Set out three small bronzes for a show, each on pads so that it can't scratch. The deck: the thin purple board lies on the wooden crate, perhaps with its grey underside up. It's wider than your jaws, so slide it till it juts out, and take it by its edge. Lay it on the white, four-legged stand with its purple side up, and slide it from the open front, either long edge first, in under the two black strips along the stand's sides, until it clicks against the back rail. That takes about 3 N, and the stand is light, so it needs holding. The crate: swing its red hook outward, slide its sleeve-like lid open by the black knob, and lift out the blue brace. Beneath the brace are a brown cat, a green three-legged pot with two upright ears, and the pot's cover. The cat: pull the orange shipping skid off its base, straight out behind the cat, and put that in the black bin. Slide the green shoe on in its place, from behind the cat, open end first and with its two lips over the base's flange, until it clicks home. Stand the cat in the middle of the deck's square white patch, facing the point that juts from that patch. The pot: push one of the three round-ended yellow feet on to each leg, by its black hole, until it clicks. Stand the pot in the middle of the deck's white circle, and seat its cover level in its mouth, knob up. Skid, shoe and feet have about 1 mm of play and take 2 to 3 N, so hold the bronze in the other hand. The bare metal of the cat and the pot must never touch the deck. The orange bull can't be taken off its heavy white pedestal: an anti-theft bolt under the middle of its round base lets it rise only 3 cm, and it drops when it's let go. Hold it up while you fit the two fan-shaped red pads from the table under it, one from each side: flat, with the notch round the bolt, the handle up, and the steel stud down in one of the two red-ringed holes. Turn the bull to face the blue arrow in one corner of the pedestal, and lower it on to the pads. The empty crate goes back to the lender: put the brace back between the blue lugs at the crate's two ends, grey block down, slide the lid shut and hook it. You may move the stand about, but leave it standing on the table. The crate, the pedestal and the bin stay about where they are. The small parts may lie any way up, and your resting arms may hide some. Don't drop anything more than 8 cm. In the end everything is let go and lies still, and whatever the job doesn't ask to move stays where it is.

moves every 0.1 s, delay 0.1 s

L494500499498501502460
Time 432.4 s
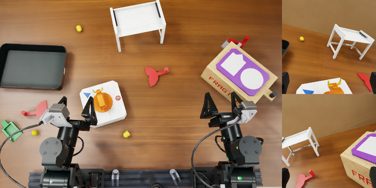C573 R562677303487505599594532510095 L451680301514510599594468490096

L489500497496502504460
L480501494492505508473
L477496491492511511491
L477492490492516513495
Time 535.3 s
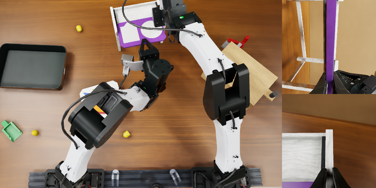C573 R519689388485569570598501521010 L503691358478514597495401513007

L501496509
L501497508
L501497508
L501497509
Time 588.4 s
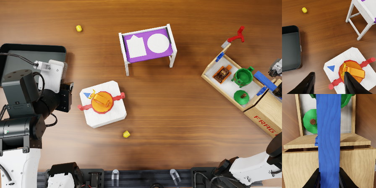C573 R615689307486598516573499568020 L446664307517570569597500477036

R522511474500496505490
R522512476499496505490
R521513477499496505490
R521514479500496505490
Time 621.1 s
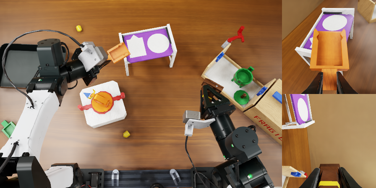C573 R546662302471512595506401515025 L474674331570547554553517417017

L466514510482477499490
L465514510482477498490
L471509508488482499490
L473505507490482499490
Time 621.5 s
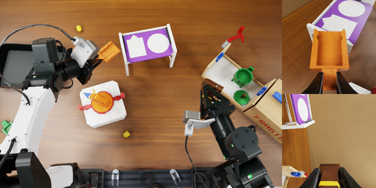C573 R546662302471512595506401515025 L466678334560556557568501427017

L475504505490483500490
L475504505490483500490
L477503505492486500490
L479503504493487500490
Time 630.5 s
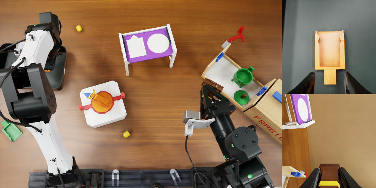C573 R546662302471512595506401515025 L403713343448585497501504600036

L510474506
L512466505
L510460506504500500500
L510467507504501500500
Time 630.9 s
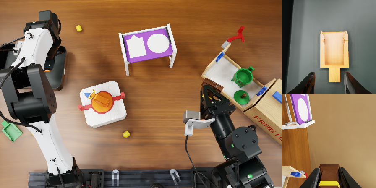C573 R546662302471512595506401515025 L404710341449586493500508600036

L508472510506501501500
L507477510507501501500
L506480508506501501500
L506480508506502500500
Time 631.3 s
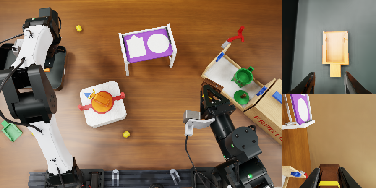C573 R546662302471512595506401515025 L405707341449586493499508600036

L506480508506502500500
L505481507505502500500
L503485506504501500500
L502493502
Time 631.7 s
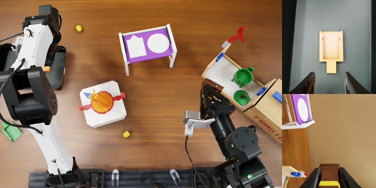C573 R546662302471512595506401515025 L406703343448586497500504600036

hold
L501502499
L501502499
L501502499
L501502499
L501502499
L501502499
L501502499
L501502499
L501502499
L501502499
L500502499
L500502499
L500502499
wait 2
L494506491498501497540
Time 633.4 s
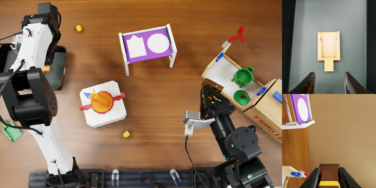C573 R546662302471512595506401515025 L406702343448586498501503600036

L489510483496502494540
L485506473495506490523
L478499470497509488505
L476493466497513487500
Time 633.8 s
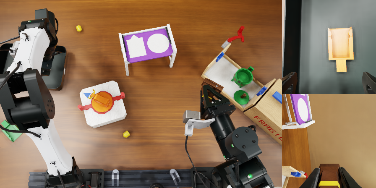C573 R546662302471512595506401515025 L405705337454589495504508600078

L477492465497516486500
L484496473497515488500
L486498472496516487500
L486499470496517485500
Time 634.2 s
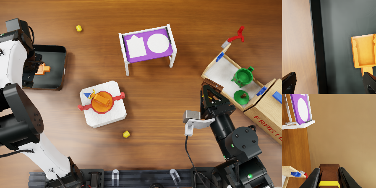C573 R546662302471512595506401515025 L397702325466594496515510598079

L486499471496515487500
L484497469497515486500
L485497467496517485500
L487498472497515487500
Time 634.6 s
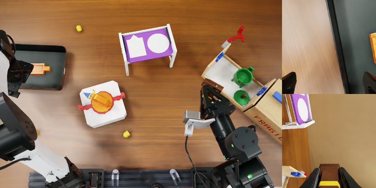C573 R546662302471512595506401515025 L392701315479598495528511595079

L483501474498516486500
L481504474497518484500
L482503480498515487500
L478501482500515488500
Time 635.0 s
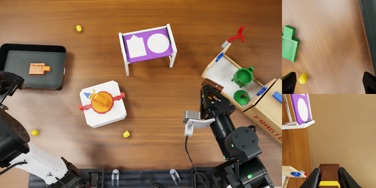C573 R546662302471512595506401515025 L387701304493599491541511591079

L479501478499516486500
L480502479500514487500
L478503477500515487500
L479502475500516486500
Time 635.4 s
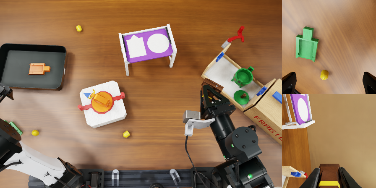C573 R546662302471512595506401515025 L382699295505599488553507585079

L481503481500513489500
L482504485500513492500
L485503487499513493500
L489510489499510494500
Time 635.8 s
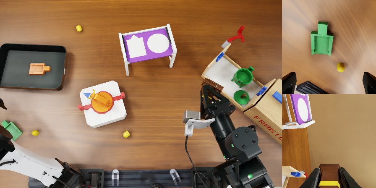C573 R546662302471512595506401515025 L378698287514598485563503577079

L492517490499506496500
L495517493499503497500
L498520493498502497500
L498521494498501497500
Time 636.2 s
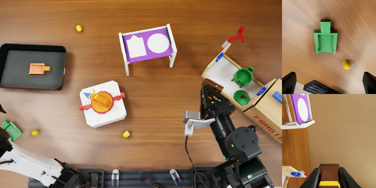C573 R546662302471512595506401515024 L377699285517597484568501573079

L498519494498500497500
L498518494498500497500
L498519494498499498500
L498520494498499498500
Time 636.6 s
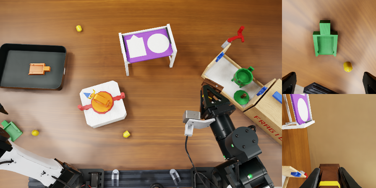C573 R546662302471512595506401515024 L377702285517597483569500573079

L497519495498499498500
L495519496
L496517496
L497515495498499497500
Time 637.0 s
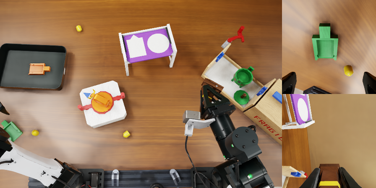C573 R546662302471512595506401515024 L377704285517597484569500573079

L497513494498499497500
L497512495498499498500
L497512495
L497512495
L498510495
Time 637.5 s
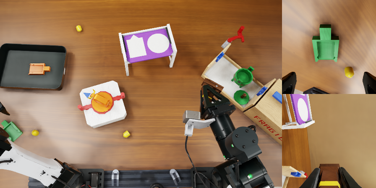C573 R546662302471512595506401515024 L377706285517597483568500573079

L499506497
L499503499
hold
hold
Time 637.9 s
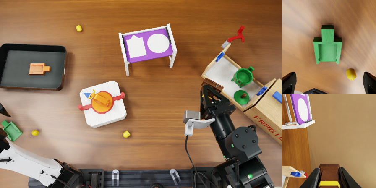C573 R546662302471512595506401515024 L376708284519597482568500573079

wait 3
L499496499502500502500
L499492499503500504500
L501498496503501503500
L502503495503501504500
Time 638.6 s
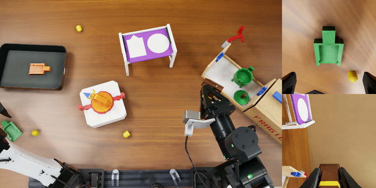C573 R546662302471512595506401515024 L377710283519597482568500573079

L503509493503501503500
L505511492502501503500
L504508494502501503500
L502505496502501503500
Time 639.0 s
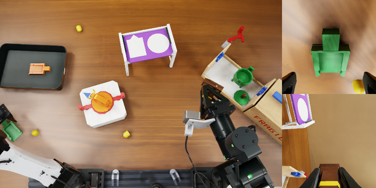C573 R546662302471512595506401515024 L379717280518597483569500572079

L499500499503500504500
L498498500503500504500
L498497500503500504500
L497496501503500504500
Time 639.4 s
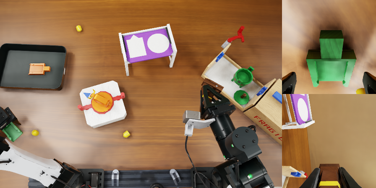C573 R546662302471512595506401515024 L380722279518597483569500572079

L497494501503500504500
L496492502503500504500
L499496501501500502500
L501501500500500500500
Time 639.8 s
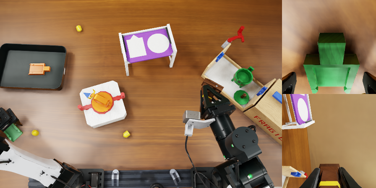C573 R546662302471512595506401515024 L380724279517597483570500572079

hold
hold
hold
hold
L499499501500500500460
